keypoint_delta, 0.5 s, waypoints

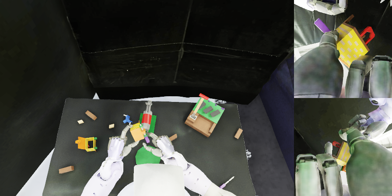R -3 1111 335, -94 23 27, -16 42 -89, 29, tips -41 -84 195, -37 -118 193, -18 -81 94, 4 -77 91, 19 -89 78. L -60 1036 348, 74 15 65, -47 -58 67, 66, tips -52 65 198, -52 145 197, -19 77 97, 5 76 97, 19 85 80. Camera 1285, 1 88 48, 100 -1 0

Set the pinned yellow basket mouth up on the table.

R487502493500496505501506500t500500500i500500500 L500500500508511488492490511t500500500
